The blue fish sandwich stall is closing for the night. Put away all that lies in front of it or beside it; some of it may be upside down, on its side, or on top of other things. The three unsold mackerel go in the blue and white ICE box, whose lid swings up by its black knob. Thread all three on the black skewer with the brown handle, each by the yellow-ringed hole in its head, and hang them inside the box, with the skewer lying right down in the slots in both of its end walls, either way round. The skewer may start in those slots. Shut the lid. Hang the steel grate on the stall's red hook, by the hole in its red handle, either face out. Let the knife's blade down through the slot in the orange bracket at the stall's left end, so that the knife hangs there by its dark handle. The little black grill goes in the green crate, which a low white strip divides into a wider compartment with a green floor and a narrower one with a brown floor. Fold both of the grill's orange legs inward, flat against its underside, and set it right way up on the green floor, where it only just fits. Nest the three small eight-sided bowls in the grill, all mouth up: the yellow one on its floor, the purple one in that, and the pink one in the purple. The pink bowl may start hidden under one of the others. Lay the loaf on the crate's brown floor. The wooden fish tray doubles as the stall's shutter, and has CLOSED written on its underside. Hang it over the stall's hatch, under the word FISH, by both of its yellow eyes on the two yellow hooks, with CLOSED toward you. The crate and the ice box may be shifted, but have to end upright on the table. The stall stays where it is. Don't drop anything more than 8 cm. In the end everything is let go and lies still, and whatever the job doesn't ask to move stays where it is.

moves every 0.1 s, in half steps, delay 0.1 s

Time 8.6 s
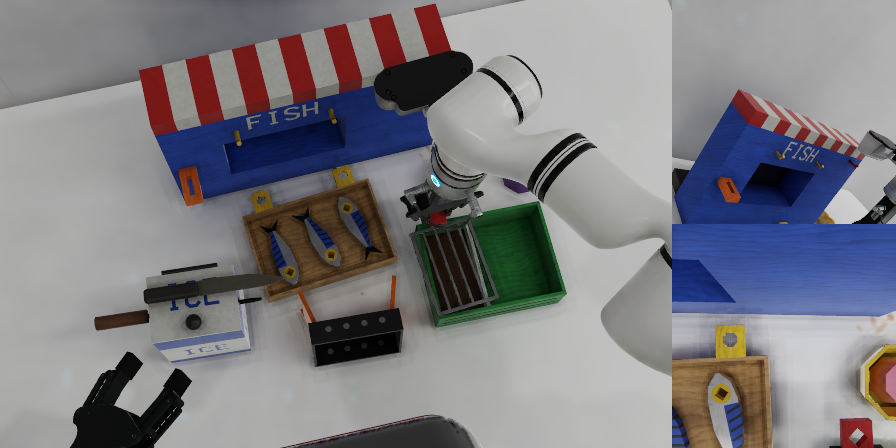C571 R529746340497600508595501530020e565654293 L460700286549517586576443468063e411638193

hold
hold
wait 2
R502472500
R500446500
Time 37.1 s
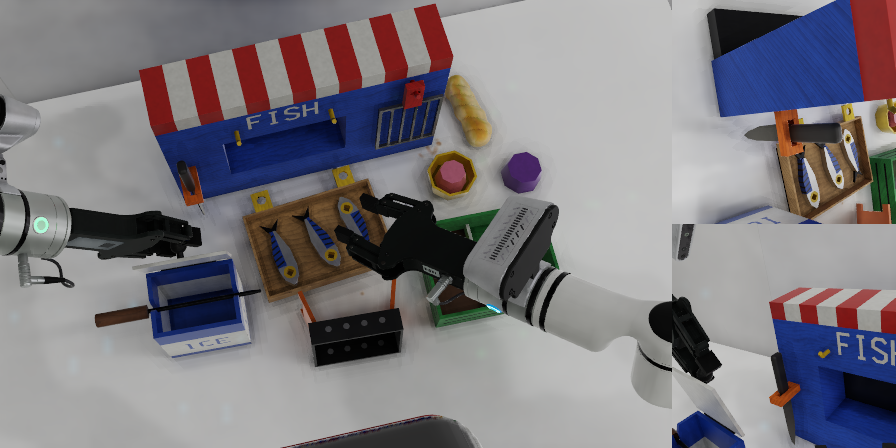C571 R504718329423538550560517578039e612667266 L461712320564576515576435507033e417633256

R471558512461528465500 L464440480529544525500
R476556517467516456500e384420654 L464452476536558531500
R475558509468510452500e361410627 L462468475537564535500
R478550516472504451500 L465496472535568534500
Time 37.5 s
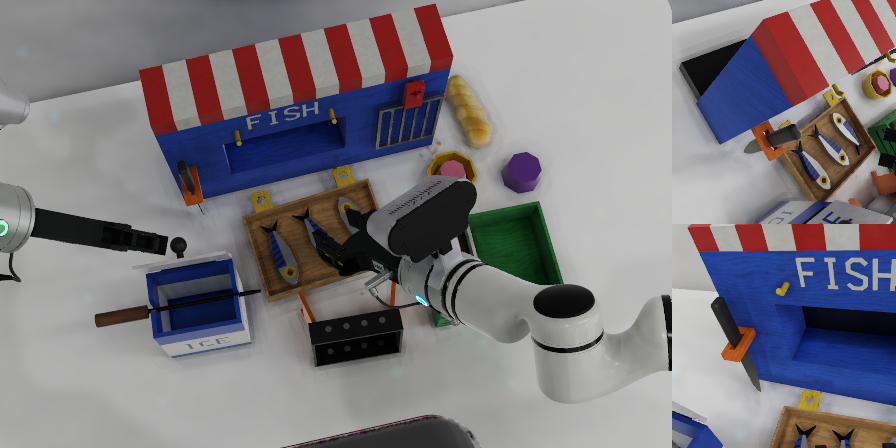C571 R500732331448570549579518558039e594658289 L455702315554583512581452466033e413624252

R477546509474500453500 L467516474533570534500
R482536508479502465500 L467546472528570533500
R483528502485502474500 L467566472526572532500
R490516498491502486500 L473580474519564527500
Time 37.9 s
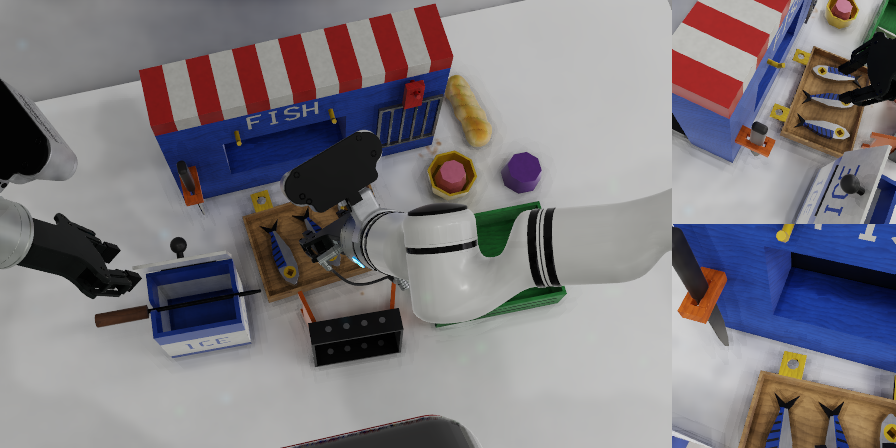C571 R497741333474590535583502556039e569645299 L448708310538592509557484419033e412622250

R491504496 L481582475514556521500
L487568483509542514500
L493552486506530510500
R497498497 L495528495503514507500
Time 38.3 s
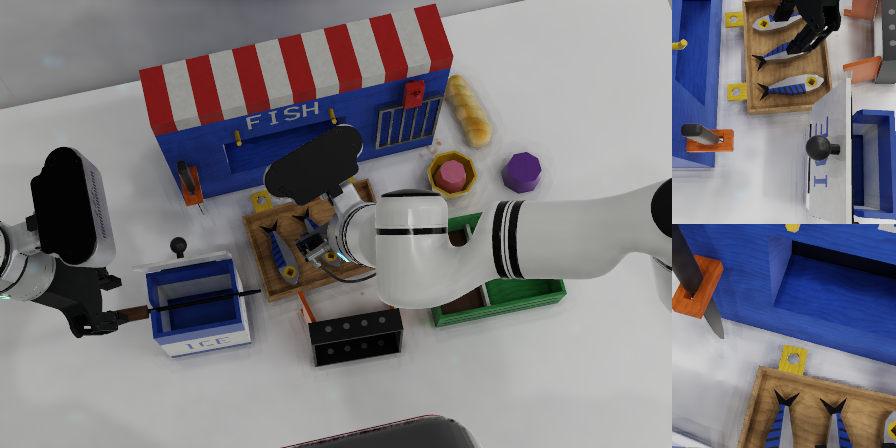C571 R497743333478592533584501555039e563644299 L444722306527596506524499403033e412627250

R497498497 L499510496
hold
hold
hold
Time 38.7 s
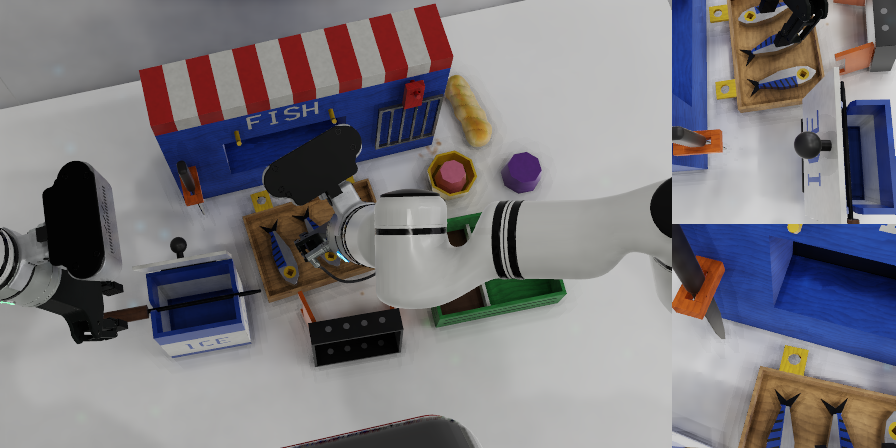C571 R496742333477592533584501555039e562644298 L444725305526597505520500402033e412629250

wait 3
R497522503 L500520500
R494542507 L502542502
R497542503 L502544498
R500534502 L504534499
R500528502 L502526500
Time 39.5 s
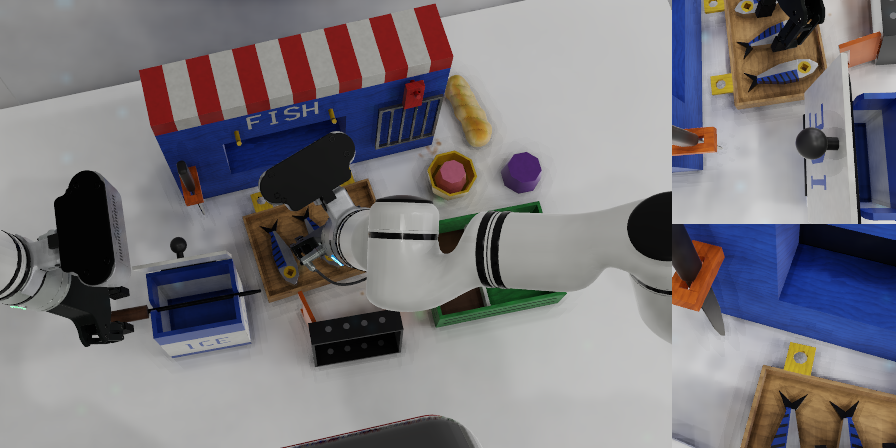C571 R495749334477591533583501555039e560647296 L444731306525597505520500402033e413632251

R502526502 L502524498
R502514500500500500472 L500514498500500498473
R504506501500502500472 L498506498500500498473
R503502503502502500482 L498502500500498500484
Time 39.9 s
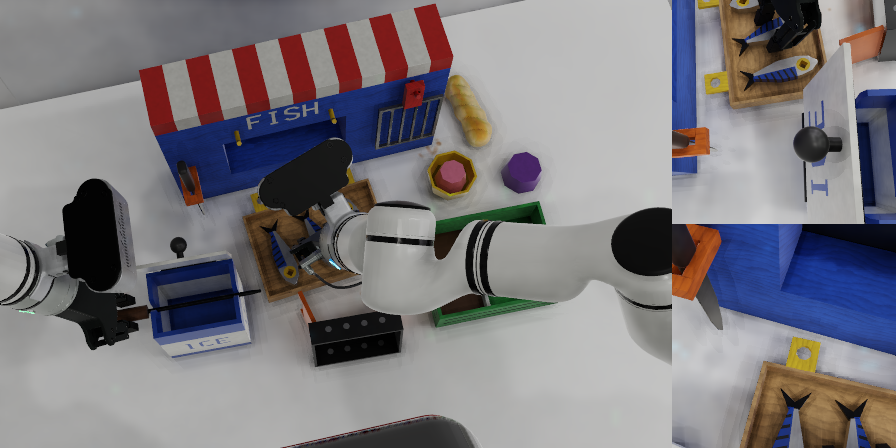C571 R494752334477592533583501555025e558650294 L445735306526596505519500402018e414635252

R503502503502500500490 L500500500500500500494
R504502501500500500490 L500500500500500500494
R504502501498500500491 L500500500500500500493
R504502501
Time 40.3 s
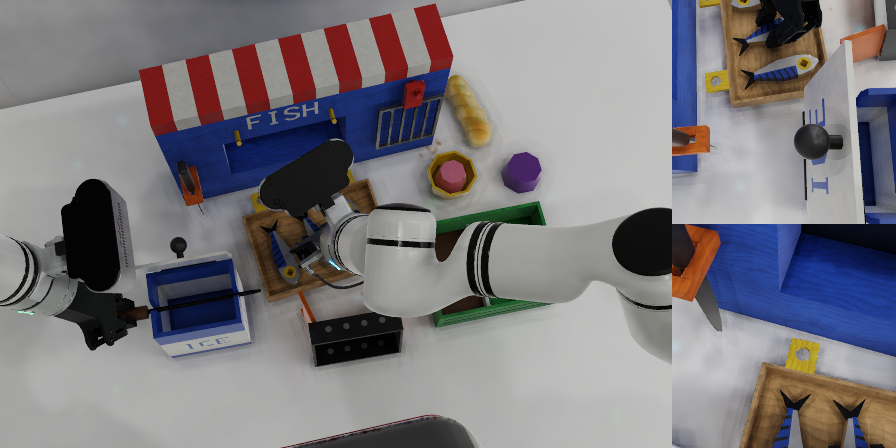C571 R494752334477591534583501555022e558650294 L445735306526596505520500402013e414635252

R504502501
hold
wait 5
R504476501 L500470500
R504452501502502500490 L500442500
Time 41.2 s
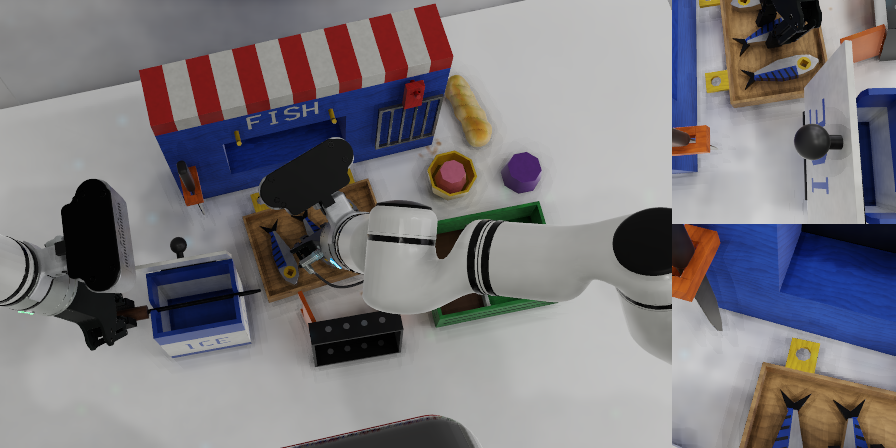C571 R495752334477592533583501555022e560649295 L445734305526596505520500402014e414634251

R503436497503518521490 L497416493501508496490
R507436485502532537490 L495408485500516492490
R520446476500540547490 L495402474500522490490
R517448471498546557490 L498400471501526486490
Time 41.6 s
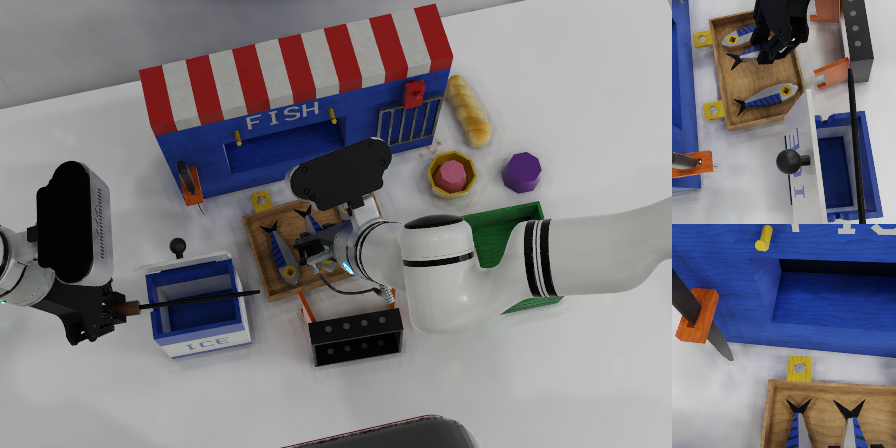C571 R495741331469588536589514543022e569647299 L445720304529596503513499401014e412627250

R515450462490546561490 L497420475503522488490
R513448460486546564490 L496442483502514492490
R508446457475546564490 L496470489501506496490
R503446449467542566490 L496490499
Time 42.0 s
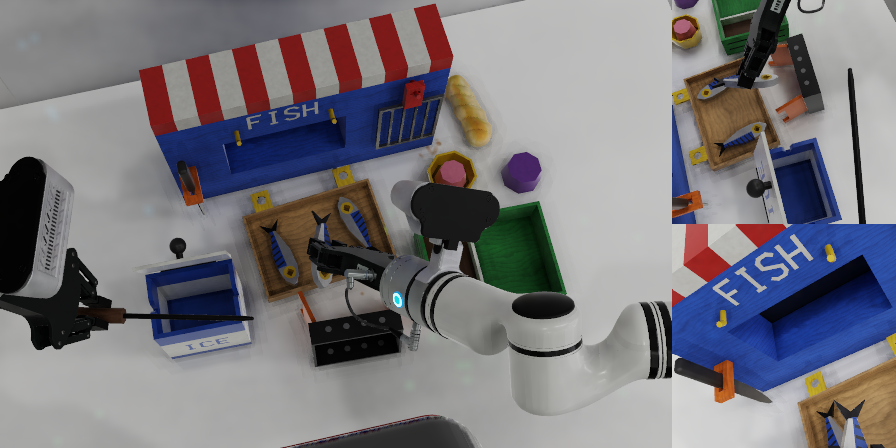C571 R497729323445569546580560504022e595663284 L446703298538593499495501400014e410621246

R497442450457538564490
R497444448449534562490
R492442451440528556490
R492450451433522551490
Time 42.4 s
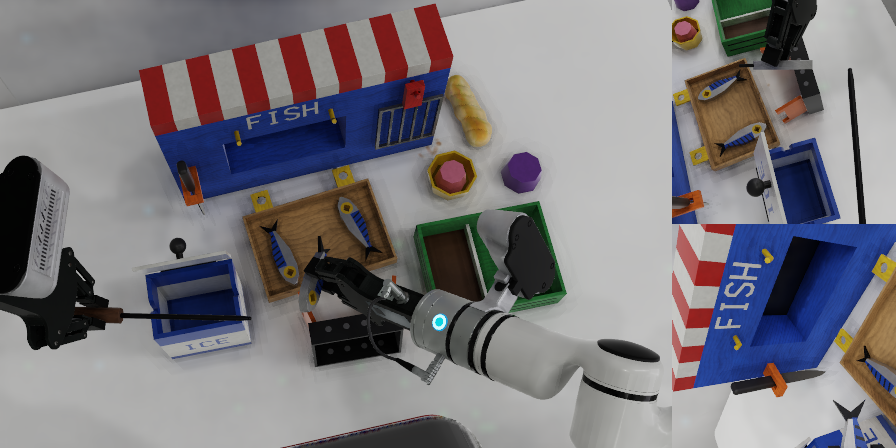C571 R495717312428555542540583461022e607671266 L445703298538593499495501400014e409620246

R487448456430518540490
R487454458423516532490
R484456464433510524490
R487464468441508518490
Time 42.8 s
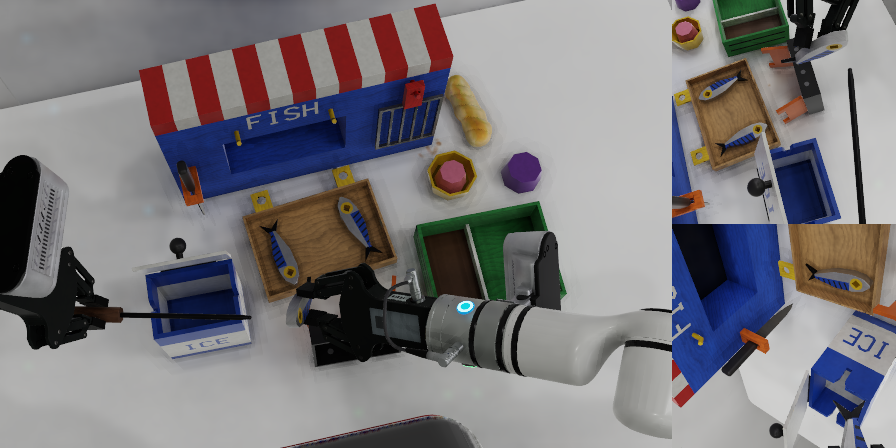C571 R492707302417551524511556418022e612666269 L445703298538593499496501400014e409620246

R477478483462504512490e496472544
R470492495480502506490e480490534
R482500500494500501490
R492498500
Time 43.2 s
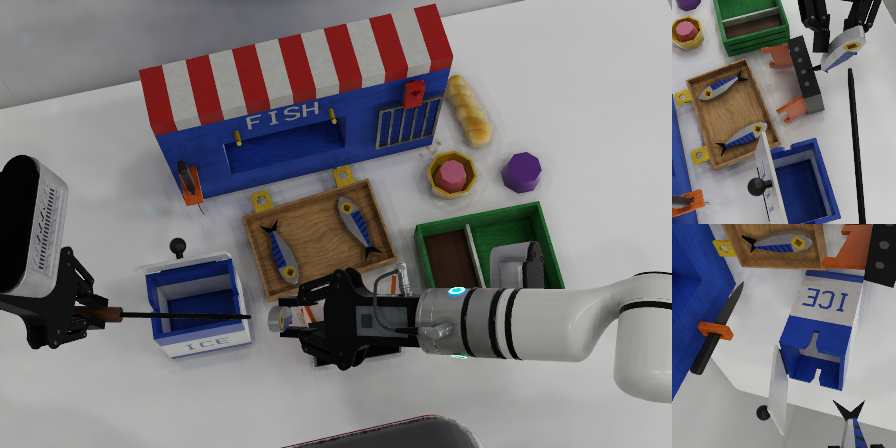C571 R488703298414549514505534406022e612662276 L445703298538593499496501400014e409620246

hold
hold
hold
R493500503502506502490
R489502506503512503490
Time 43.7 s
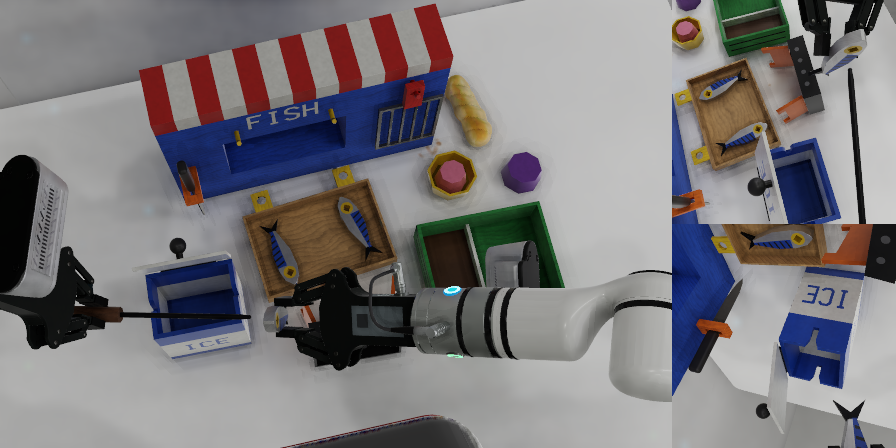C571 R487703299414549515504535406022e611663275 L445703298538593499496501400014e409620246

R485502501501512504490
R490498500501508504490
hold
hold
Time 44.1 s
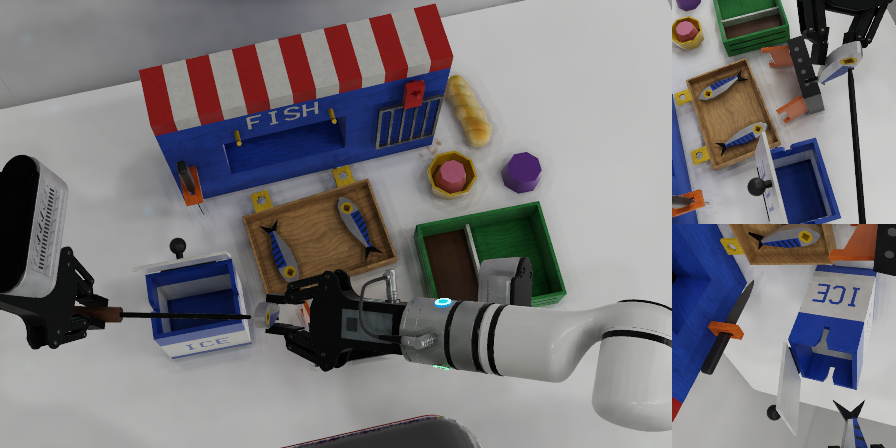C571 R485704299414547521497536407021e608669269 L445703298538593499496501400014e409620246

R496500499
R492500500
R489502502
R487502501
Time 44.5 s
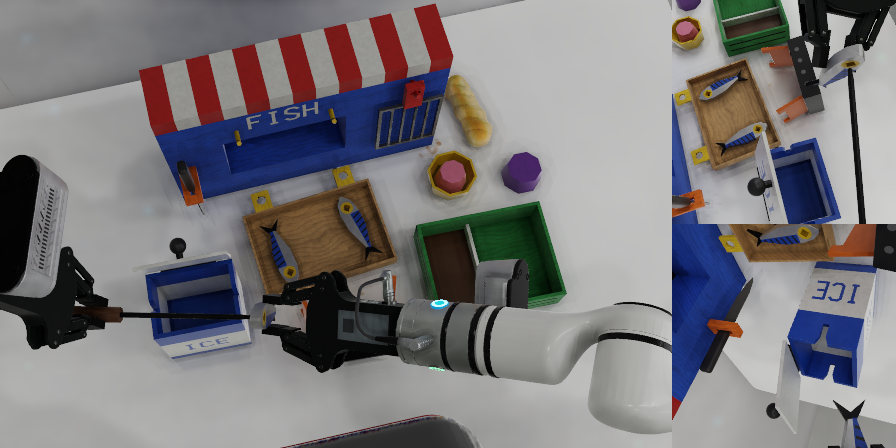C571 R484704299414547521497536407021e607670268 L445703298538593499496501400014e409620246

R487502501
R487500501
R487500501
R485500501
